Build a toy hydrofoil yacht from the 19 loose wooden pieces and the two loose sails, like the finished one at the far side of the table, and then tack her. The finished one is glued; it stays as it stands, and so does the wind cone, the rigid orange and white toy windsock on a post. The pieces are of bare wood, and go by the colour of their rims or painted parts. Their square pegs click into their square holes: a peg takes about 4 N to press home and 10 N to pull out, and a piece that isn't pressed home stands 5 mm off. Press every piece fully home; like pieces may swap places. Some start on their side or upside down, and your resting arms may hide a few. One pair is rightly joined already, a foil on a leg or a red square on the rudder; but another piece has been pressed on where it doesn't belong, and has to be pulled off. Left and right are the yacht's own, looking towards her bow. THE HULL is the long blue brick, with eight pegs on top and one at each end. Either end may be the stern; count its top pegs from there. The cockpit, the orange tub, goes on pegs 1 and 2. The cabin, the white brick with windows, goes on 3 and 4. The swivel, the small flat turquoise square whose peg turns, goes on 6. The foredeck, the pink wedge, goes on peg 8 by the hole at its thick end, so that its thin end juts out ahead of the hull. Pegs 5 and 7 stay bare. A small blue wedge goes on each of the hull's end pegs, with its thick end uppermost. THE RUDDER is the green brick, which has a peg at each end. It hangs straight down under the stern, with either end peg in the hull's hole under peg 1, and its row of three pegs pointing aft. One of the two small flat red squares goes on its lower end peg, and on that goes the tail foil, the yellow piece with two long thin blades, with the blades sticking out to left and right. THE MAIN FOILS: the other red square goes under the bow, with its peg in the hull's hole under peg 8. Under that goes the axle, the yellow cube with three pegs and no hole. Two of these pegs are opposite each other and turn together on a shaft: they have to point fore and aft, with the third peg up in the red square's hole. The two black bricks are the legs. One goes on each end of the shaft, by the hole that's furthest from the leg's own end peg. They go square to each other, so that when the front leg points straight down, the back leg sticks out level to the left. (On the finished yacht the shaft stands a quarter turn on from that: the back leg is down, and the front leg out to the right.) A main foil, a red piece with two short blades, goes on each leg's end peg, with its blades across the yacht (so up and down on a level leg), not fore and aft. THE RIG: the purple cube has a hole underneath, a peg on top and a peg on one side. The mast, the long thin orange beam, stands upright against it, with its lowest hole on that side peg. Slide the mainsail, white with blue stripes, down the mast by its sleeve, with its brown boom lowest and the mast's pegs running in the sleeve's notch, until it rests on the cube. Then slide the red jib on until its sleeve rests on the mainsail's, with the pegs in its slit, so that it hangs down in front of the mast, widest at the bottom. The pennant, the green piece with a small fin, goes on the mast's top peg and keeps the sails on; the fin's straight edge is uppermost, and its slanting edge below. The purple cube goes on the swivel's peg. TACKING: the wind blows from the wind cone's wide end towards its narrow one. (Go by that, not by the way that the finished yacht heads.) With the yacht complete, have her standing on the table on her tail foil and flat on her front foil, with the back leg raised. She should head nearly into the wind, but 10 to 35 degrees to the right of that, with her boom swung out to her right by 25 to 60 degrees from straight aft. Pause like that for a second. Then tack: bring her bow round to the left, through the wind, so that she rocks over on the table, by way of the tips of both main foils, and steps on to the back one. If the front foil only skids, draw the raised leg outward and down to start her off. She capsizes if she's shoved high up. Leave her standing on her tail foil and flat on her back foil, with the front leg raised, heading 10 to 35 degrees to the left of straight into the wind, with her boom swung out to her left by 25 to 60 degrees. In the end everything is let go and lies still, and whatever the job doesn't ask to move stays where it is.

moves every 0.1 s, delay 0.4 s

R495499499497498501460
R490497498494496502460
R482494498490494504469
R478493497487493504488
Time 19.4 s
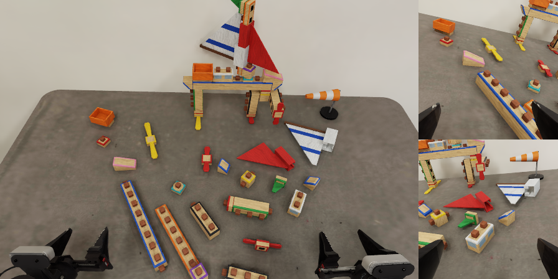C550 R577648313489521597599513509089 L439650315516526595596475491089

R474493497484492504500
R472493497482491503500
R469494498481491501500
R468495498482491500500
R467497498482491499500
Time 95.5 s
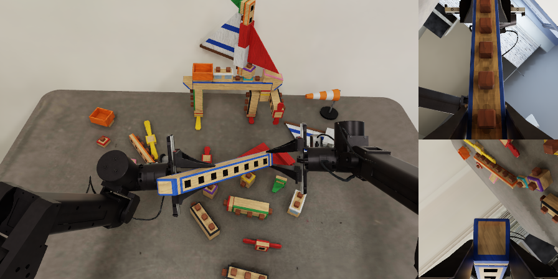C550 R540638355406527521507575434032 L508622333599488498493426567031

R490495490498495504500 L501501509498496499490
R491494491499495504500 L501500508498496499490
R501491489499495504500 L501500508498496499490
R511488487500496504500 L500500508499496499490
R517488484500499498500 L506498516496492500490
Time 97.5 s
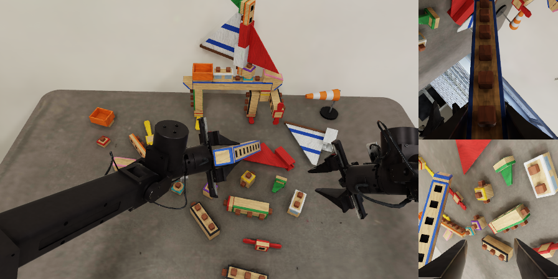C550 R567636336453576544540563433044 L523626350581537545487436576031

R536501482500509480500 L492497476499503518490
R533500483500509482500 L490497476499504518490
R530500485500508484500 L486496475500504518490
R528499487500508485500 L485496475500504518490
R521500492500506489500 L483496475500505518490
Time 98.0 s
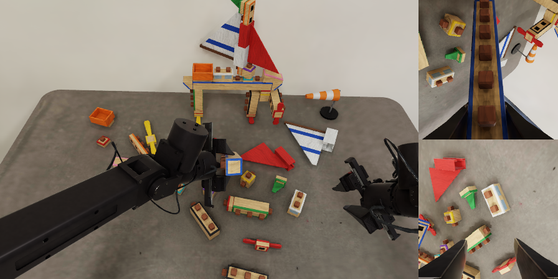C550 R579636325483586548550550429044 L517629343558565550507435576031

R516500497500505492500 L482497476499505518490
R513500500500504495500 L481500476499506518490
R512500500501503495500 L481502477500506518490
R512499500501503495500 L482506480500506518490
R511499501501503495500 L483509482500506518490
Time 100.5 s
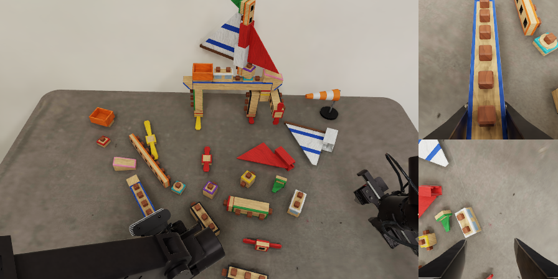C550 R587636320499587548551542425044 L474667318466570563587497550031

L500509496
L501510496
L500511496
L501511496
L502510495497500498490
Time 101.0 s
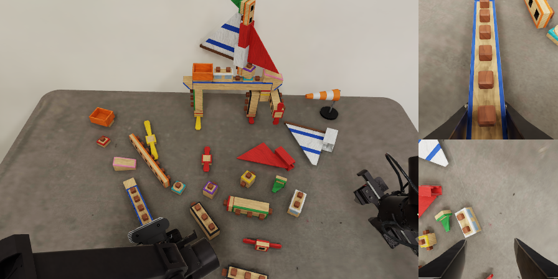C550 R587636320499587548551542425044 L472671318464567565588501548031

L502512495496500498490
L502513494496500497490
L502512493495500497490
L502509493495500497490
L502508493494500497490
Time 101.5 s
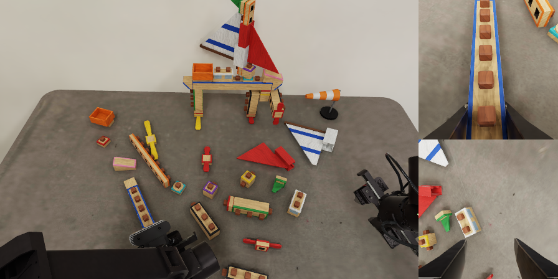C550 R587636320499587548551542425044 L471673318463565566588501548031

L503508493494500497490
L503508493495500496490
L503508493495500496490
L503508493495500496490
L503507494495500497490
L502506495496500498490
L501505496497500499490
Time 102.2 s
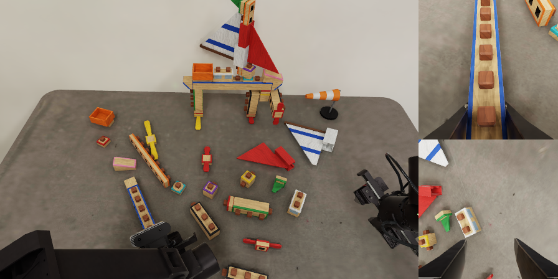C550 R587636320499587548551542425044 L471674318463564567588501548031

L500503497
L499502498
hold
hold
hold
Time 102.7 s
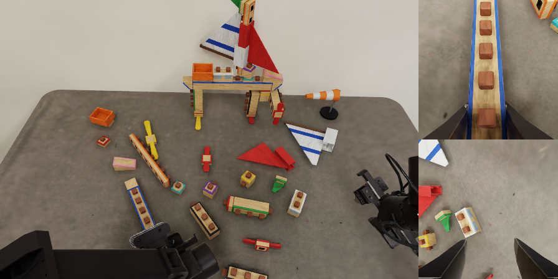C550 R587636320499587548551542425044 L472676317465568565588500548031

hold
L499500500500500500515
L499500500500500500515
L499500500500500500514
L500495504503500501500
L500495505503500501500
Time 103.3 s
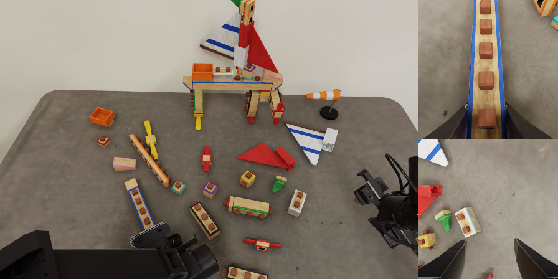C550 R587636320499587548551542425044 L472676317465568564588500548032

L500495504503500501500
L501497503
L503492498
L505488493502501500500
L506485489
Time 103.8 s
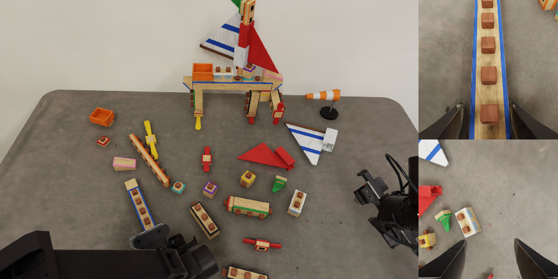C550 R587636320499587548551542425044 L472677316465569563588501548046

L506486488
L506485487
L505485486
L505484484
L506483483
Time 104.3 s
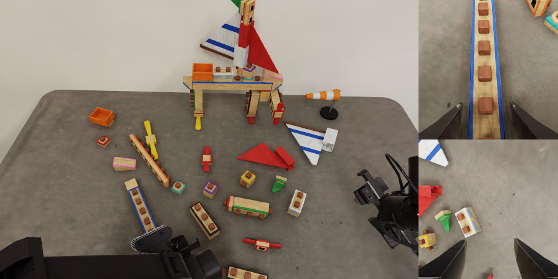C550 R587636320499587548551542425044 L475671313466568565589500546046

L509485491495497500485
L511487500491495501485
L512493513486493501490
L511497520483493501500
L509498527482493499500
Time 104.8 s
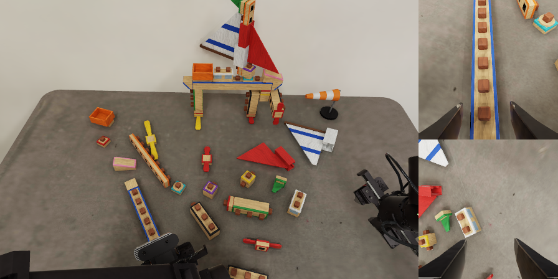C550 R587636320499587548551542425044 L479664307466568565589500546040

L508499529481494498500
L505500521485497498500
L502500521486498497500
L502499526485497496500
L500499528486497495500
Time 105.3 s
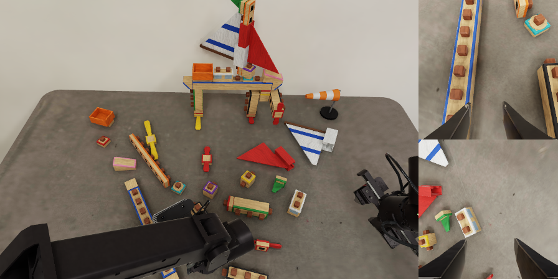C550 R587636320499587548551542425044 L486660320461581544582509556031

L496500527486498494500
L495500529486498493500
L494500532486498492500
L489501531487499491500
L488501529489499490500
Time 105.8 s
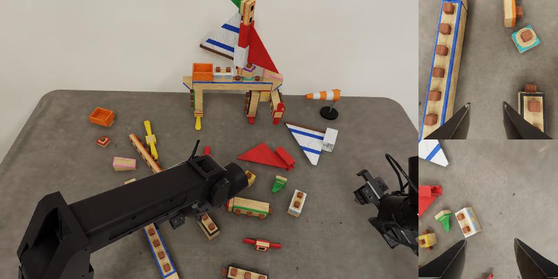C550 R587636320499587548551542425044 L487659335467591524580514558031

L487500528490499489500
L485500528491500489500
L484501524492500489500
L487502519494501491500
L489502514495501492500
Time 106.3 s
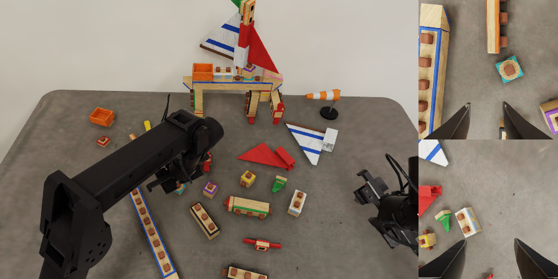C550 R587636320499587548551542425044 L481658352480598509580511560031

L491502511496501493500
L493502509497501493500
L494503508498500494500
L497503506498500496500
L499505504498501497500
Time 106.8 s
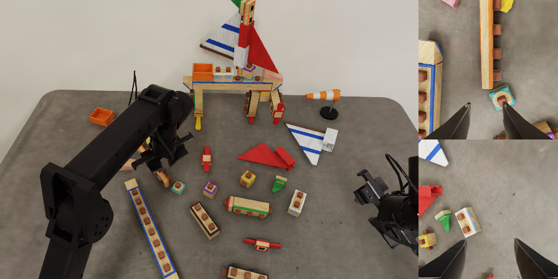C550 R587636320499587548551542425044 L475657361491600503580505560031

L498506503498501497500
L497507503498500496500
L497508504499500496500
L498508505499500497500
L500505504
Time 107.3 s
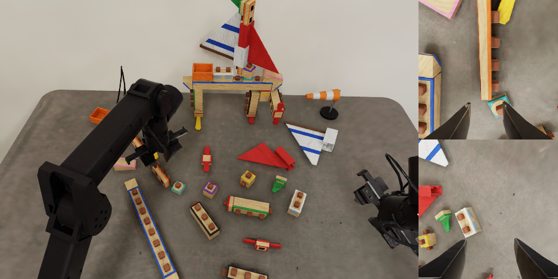C550 R587636320499587548551542425044 L472658364496600502581502559031

L502503502
L502503500
L502503500
L502503500
L503502501
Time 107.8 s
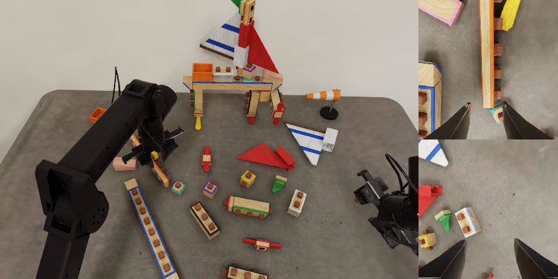C550 R587636320499587548551542425044 L470660365498600501580501559031

L502502501
hold
hold
hold
hold
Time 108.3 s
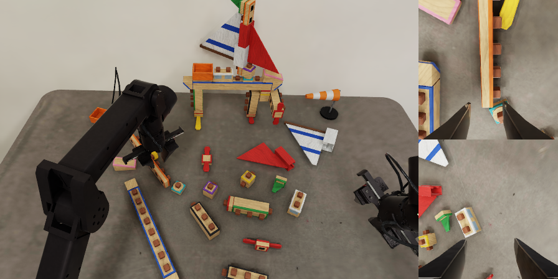C550 R587636320499587548551542425044 L471660365499600500580501559031

L500508500
L500515500
L500519500
L501516502
L501512502501499499500
L500510502
L500508501
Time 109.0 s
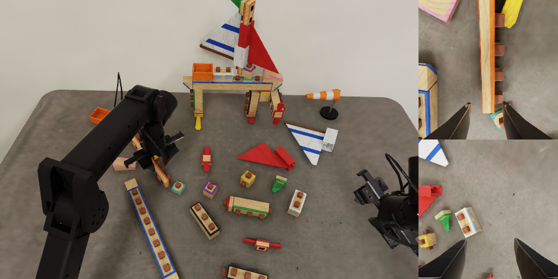C550 R587636320499587548551542425044 L471666365498600499580502559031

L500507501
L501506500
L501503500
L501503500
L500504500
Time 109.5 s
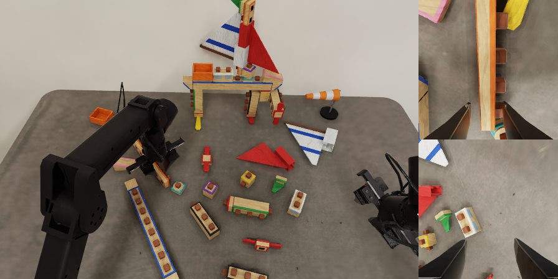C550 R587636320499587548551542425044 L471672365499600499580501560031

L500506500
L501502501501500500470
L501500501501500500470
L500499500500500500484
L500499500500500500486
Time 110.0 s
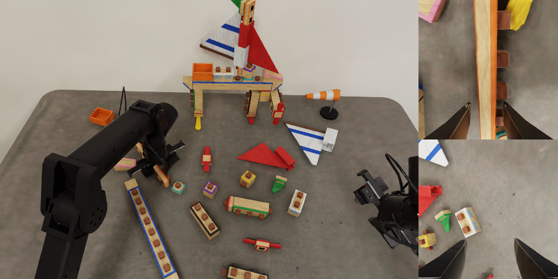C550 R587636320499587548551542425044 L471675365499600499580501560031

L500499500500500500486
L500498500501500500486
hold
hold
hold
hold
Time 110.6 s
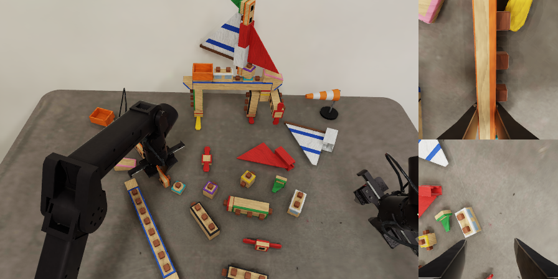C550 R587636320499587548551542425044 L471675365499600499580501560016

L500492500
L500484500
L496476500500500498490
L491473498500499497490
L479475497502497492490
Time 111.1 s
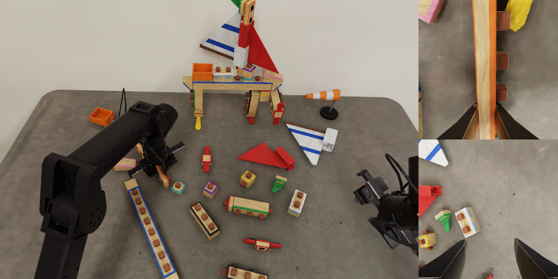C550 R587636320499587548551542425044 L471674365500600500580500560016

L470479496503496488490
L477487499503497490490
L479493498505498490490
L479496492506499488490
L474493490508498487490
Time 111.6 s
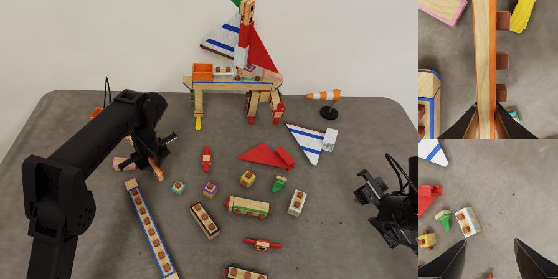C550 R587636320499587548551542425044 L464663364508600502578492562016

L470494491510497488490
L475497486511498488490
L477499483511499487490
L479502481513499488490
L481505478514499489490
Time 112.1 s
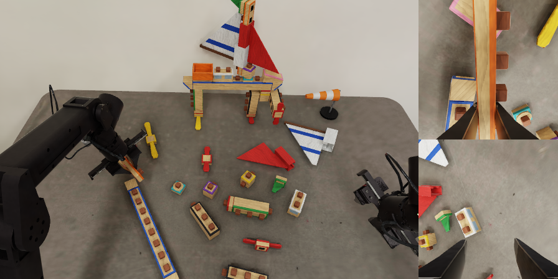C550 R587636320499587548551542425044 L451661359524596510571475566016

L488503486511500492490
L490503486512500493490
L491505479514500493490
L492504481511500494490
L495504484511501495490
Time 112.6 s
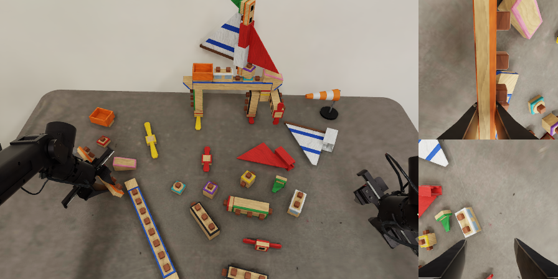C550 R587636320499587548551542425044 L440663347539589525562455564016

L497505484512501495490
L497504486510500496490
L499503492509501497490
L500504494509501498490
L500505493507501498490
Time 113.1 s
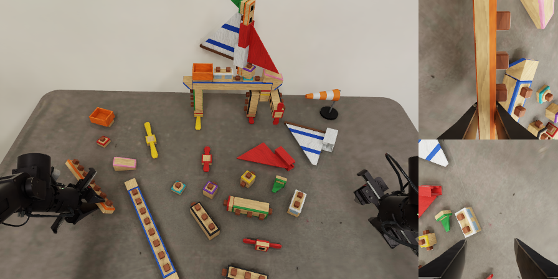C550 R587636320499587548551542425044 L436668335546580538556441558016

L500501497506501499490
L501501501505502499490
L501503503504502499490
L501505502503501499490
L501504503503501499490
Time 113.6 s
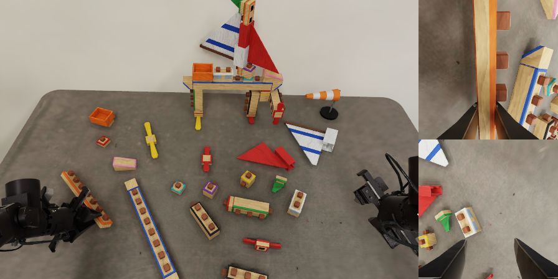C550 R587636320499587548551542425044 L435671331547577543554436555016

L501501503503501499490
L501501503503501499490
L502502503503501499490
L502501503
L502499502
